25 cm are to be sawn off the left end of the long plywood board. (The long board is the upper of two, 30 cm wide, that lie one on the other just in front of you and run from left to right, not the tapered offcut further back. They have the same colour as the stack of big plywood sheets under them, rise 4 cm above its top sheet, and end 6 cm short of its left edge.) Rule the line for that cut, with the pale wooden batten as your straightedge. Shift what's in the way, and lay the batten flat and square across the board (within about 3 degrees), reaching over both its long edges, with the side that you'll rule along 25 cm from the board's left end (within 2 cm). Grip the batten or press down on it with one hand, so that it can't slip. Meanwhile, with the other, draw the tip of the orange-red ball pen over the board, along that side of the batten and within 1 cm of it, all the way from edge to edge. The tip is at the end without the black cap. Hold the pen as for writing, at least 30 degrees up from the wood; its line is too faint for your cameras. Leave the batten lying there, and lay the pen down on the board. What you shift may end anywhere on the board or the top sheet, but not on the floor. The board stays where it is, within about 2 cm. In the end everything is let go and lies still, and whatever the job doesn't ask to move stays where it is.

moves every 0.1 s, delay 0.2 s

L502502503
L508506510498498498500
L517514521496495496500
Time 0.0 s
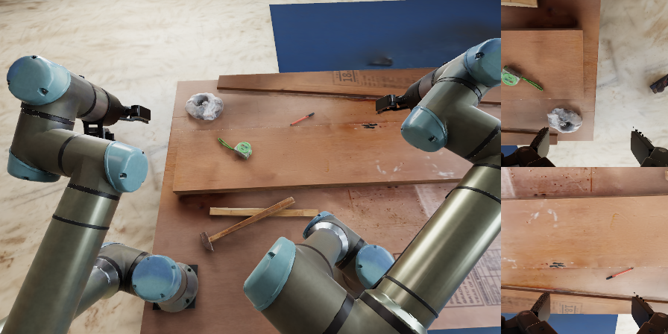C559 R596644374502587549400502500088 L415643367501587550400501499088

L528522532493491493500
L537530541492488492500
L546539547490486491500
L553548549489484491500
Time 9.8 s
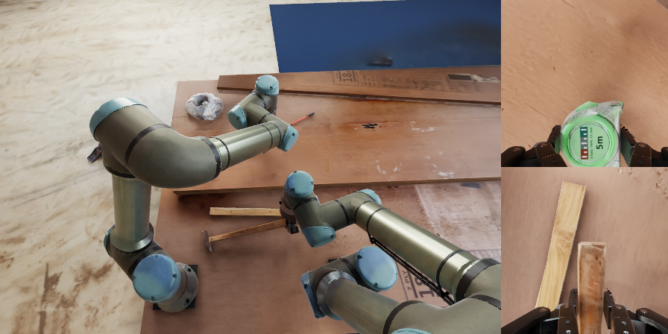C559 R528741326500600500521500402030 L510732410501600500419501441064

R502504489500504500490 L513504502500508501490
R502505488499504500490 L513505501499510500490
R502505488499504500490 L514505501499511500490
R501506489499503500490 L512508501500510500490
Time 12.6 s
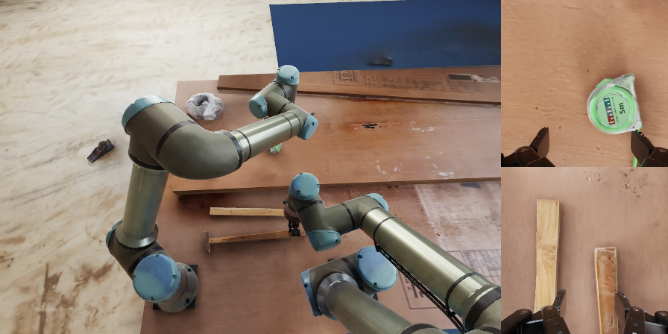C559 R531739324500600500502500400057 L527730420500600500401500484088

R504501515500502500500 L510501513500511501500
R503501513 L509501511499509501500
R503501514499502500500 L509501511500509500500
R503501514 L509501511500509500500
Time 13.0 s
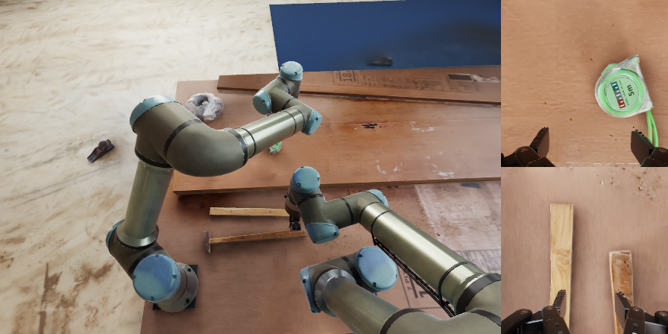C559 R533739329500600501501501400057 L531730425500600500400500497088

R504501516 L509501513500510500500
R504501516500501500500 L510501514499510500500
R503501513 L508502511499509500500
R502501510 L508502511500508500500
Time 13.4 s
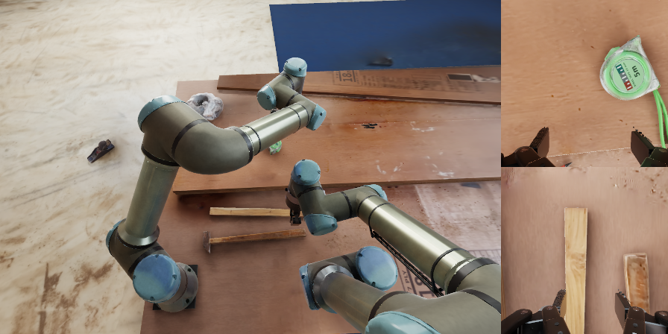C559 R534739335500600500499500400057 L534730429500600500400500509088

R502501507 L507502511500508500500
R501501505 L509502513500509500500
L509503513500510500500
L510503513500510500500
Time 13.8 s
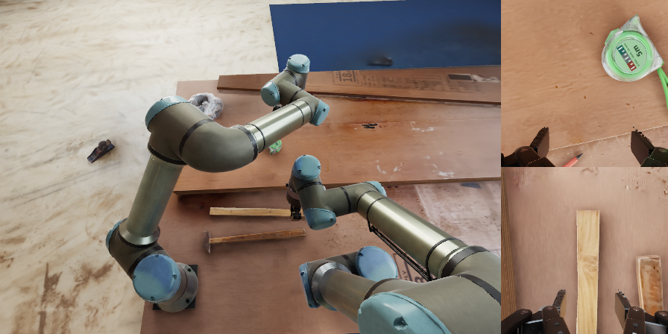C559 R534740338500600500498500400057 L537730433500600500402500519088

L510503513500509500500
L508502511500508501500
L508503510500508501500
L508504511500509500500
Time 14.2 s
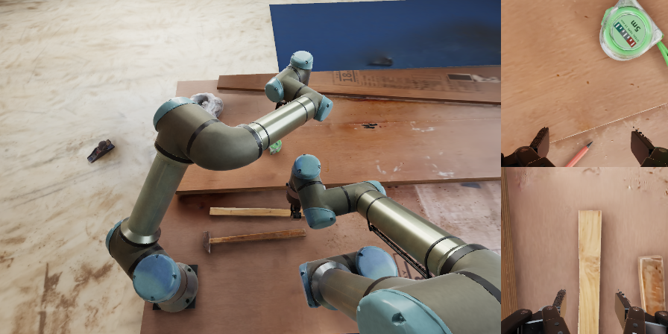C559 R534740339500600500498500400057 L541730438501600500405500531088

L511504513500510500500
L510504513499510500500
L508503511500508500500
L508504510500509500500
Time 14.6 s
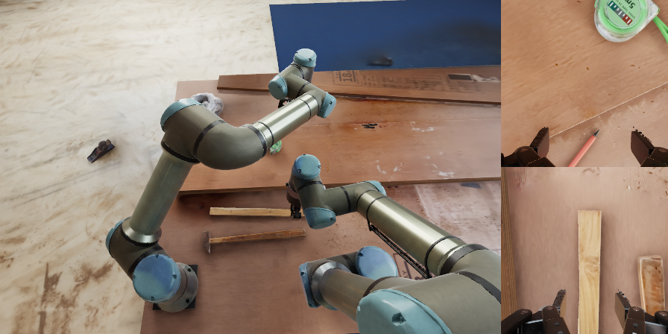C559 R534740339500600500498500400057 L544731442500600500409500542088

L509504511500509500500
L510505513500511500500
L508505511499509500500
L507505511500510500500
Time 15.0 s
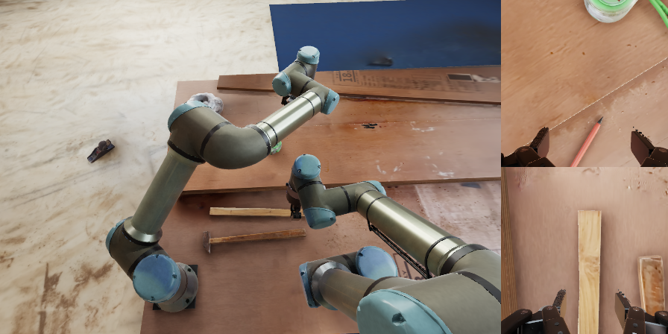C559 R534740339500600500498500400057 L548731446500600500414500552088

L508505511500510501500
L508506511500511500500
L508506510499510500500
L506505507499507500500
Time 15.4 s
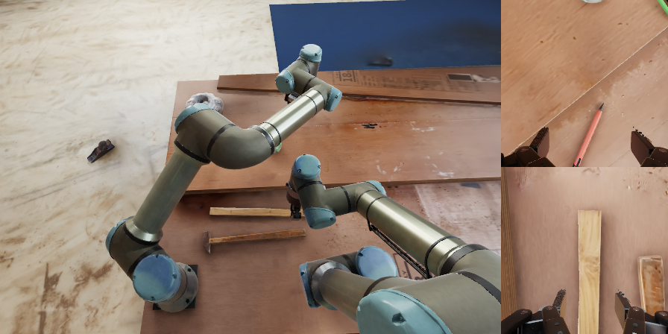C559 R534740339500600500498500400057 L551732450500600500422500562088

L504505507500507501500
L504505506500507500500
L505506507500509500500
L505506506500508500500
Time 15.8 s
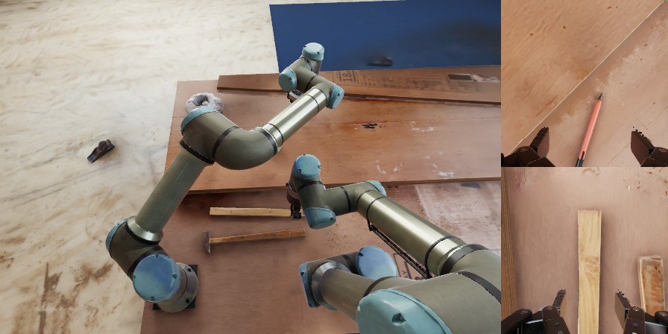C559 R534740339500600500498500400057 L553733453500600500428500570088

L504505506500507500500
L502504504500505500500
L502504503500505500500
L502505503500505501500
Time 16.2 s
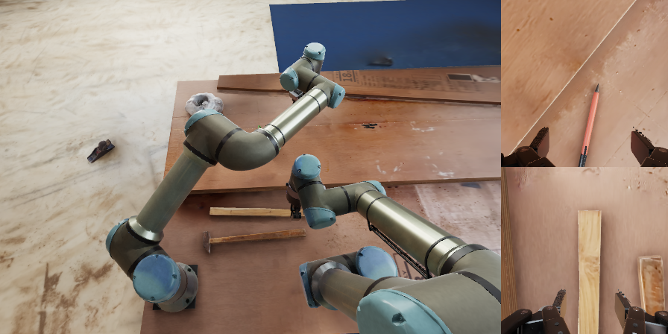C559 R534740339500600500498500400057 L555735455500600500435500576088

L502506503500506501500
L502505503500506500500
L502505502499506500500
L503504503500505500500
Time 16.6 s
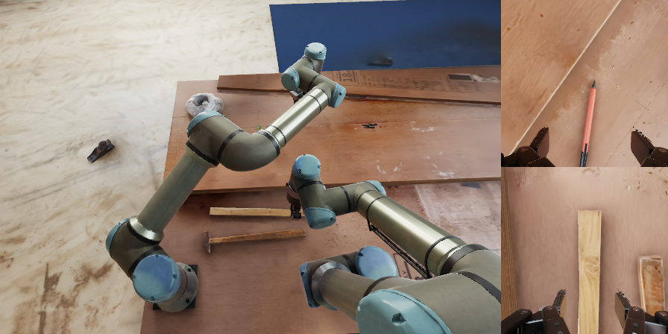C559 R534740339500600500498500400057 L555735456500600500439500580088

L502504502500503500500
L500505501500502500500
L501503501
L501503501500502500500
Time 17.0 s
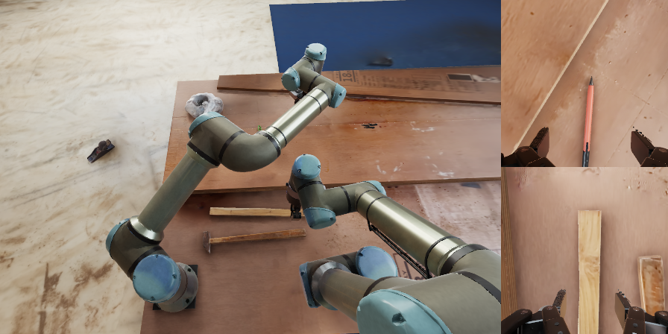C559 R534740339500600500498500400057 L556737457500600500445500583088

L500505501
L500505501500502500500
L501503501
L501504501500502500500
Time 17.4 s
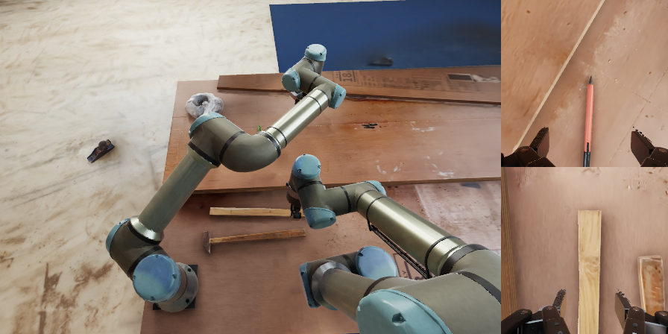C559 R534740339500600500498500400057 L556738457500600500447500584088

L500505500
L500505501500502500500
L500505501499502500500
L501504501
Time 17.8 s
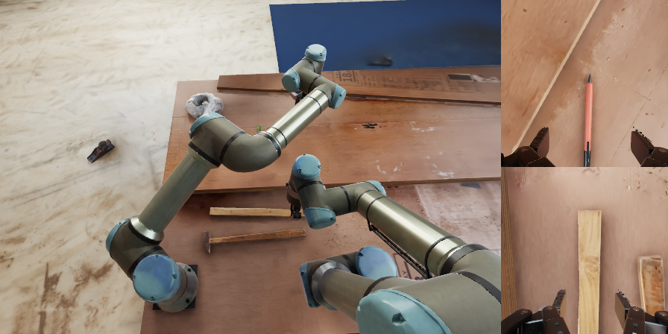C559 R534740339500600500498500400057 L557738457500600500448500585088

L500503500
L500503500
L500502500
hold
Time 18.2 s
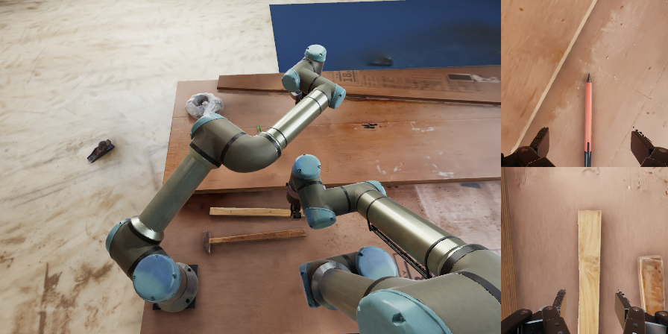C559 R534740339500600500498500400057 L557739458500600500450501586088

hold
hold
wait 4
R500505500 L499506500500500500460
R500511500 L499512500500500500460
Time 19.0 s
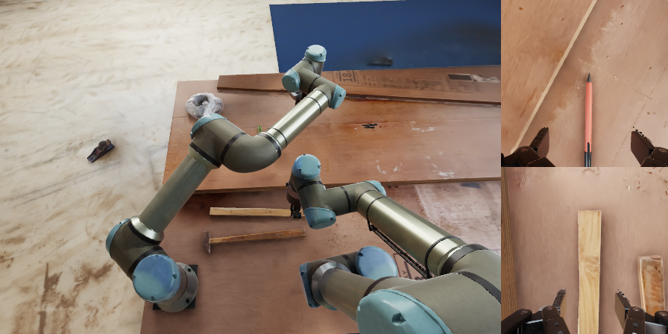C559 R534740339500600500498500400057 L557739458500600500450501586088

R500516500 L499517500500500500460
R500517500 L500515501501500500467
R500516500 L500517500500500500482
R500512499 L500511500500500500491
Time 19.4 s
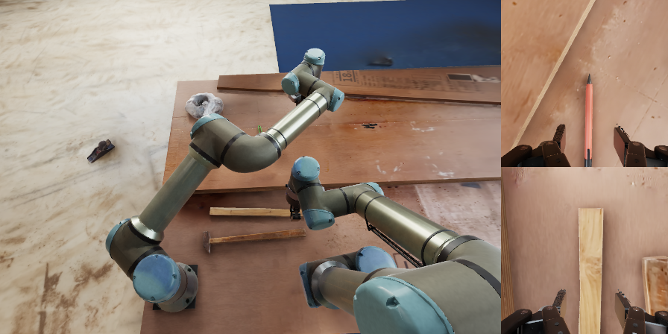C559 R534744339500600500498500400057 L556744458500600499450501586052

R500506499 L501507500
L500505501
R500502499 L500506501
R500504499 L500506500
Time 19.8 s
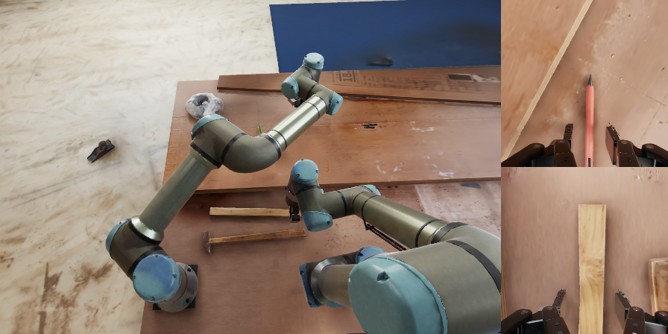C559 R534747339500600500498500400057 L556748458500600499449501586038

R500505499 L501504500
R500503500 L501502500
R500502500500501500460 L501501501501501500462
R500502500500501500460 L501500501501501500462
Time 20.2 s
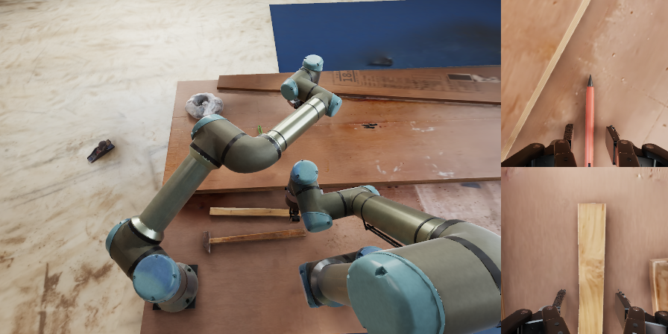C559 R534748339500600500498500400057 L556750458500600499449501586038

R500501500500501500460 L501500500501500500462
R500501500500500500463 L501496499500500500478
R500500500500500500471 L500496500500500500492
R500500500500500500471 L500496500500500500492
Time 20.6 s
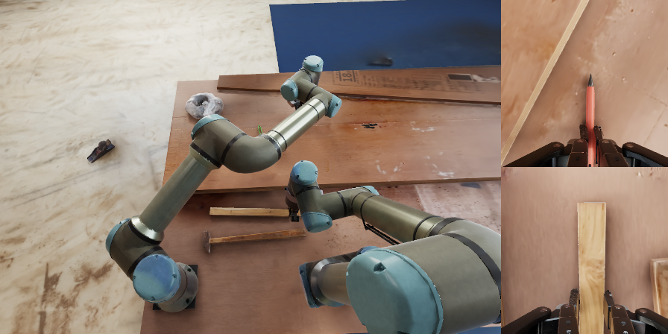C559 R534749339500600500497500400029 L556750458500600500450500586008

R500500499500500500471 L501498500500500500492
L501498500
R500494500 L501492500
R500488500500500501490 L501487500
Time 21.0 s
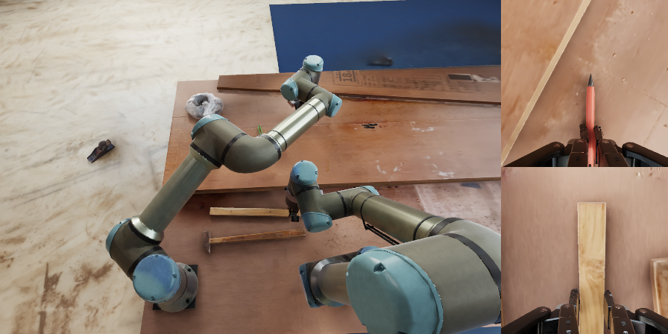C559 R534749339500600500497500400030 L556750457500600499450501586008

R500483501 L501482500
R500483501500500502490 L501479501
R500482501 L501479501
R500482501501500502490 L501479501
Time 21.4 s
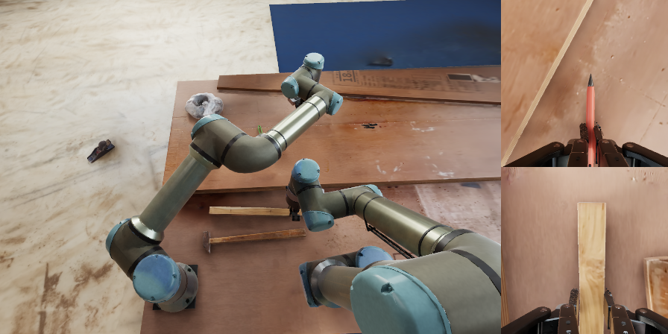C559 R534745338499600500497500400030 L556747457500600499450501586008

R499482501 L501479501
R500489502 L501484501
R500495502 L501488501
L501492501
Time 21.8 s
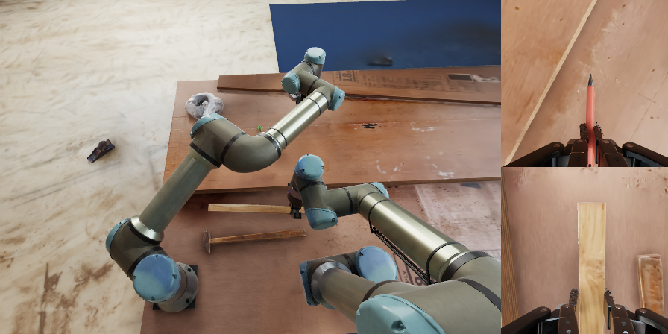C559 R534739338497600500498500400030 L556741457500600499450501587008

L501493500
L501493501
L501494501
L501494501
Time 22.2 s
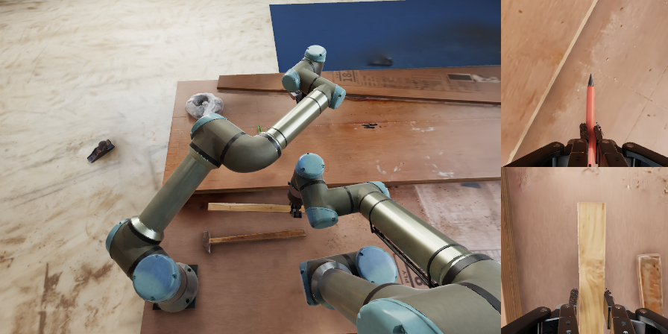C559 R534738339497600500497500400030 L556740457500600499450501587008

L501497500
L501497500
L501497500
L501497500
hold
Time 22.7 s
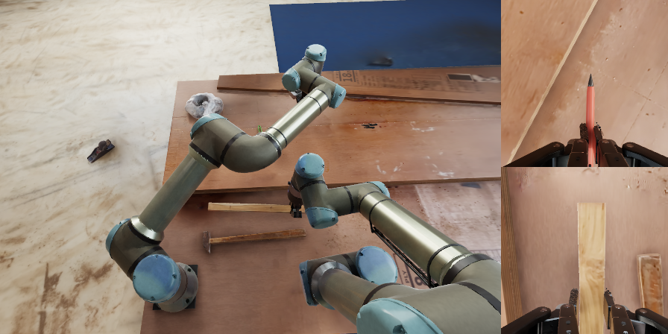C559 R534738339497600501497500400030 L556739458500600499450501587008

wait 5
L499499500
L499496500501499500492
L497490499503497500492
L496484498504496500492
L494478496505495500492
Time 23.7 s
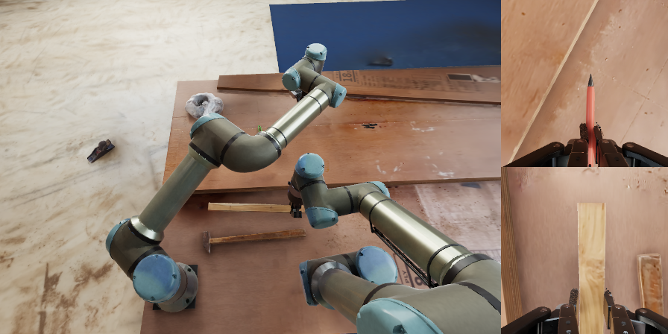C559 R534738339497600501497500400030 L556737458500600500449500586008

L493474494505494500492
L490471492506492500492
L487467490507491500492
L483464487509489500492
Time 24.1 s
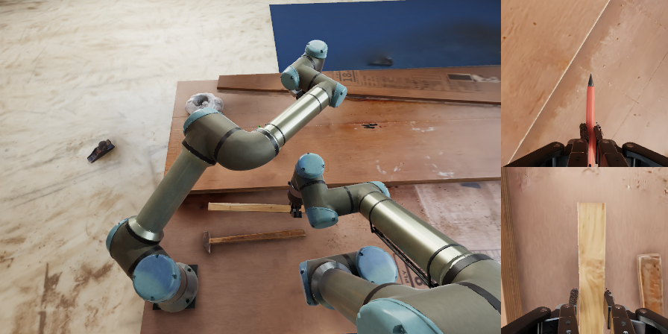C559 R534738339497600501497500400030 L554729456500600506444495582008

L479462483510489499492
L475461480510488498492
L470461477510488498492
L466461473511486497492
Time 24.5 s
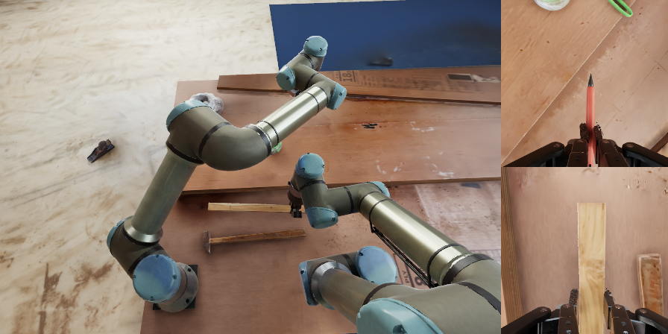C559 R534738339497600501497500400030 L548716451499599517433486573008

L461463469512486497492
L457466466512485496492
L453469463512485495492
L449473460512485494492
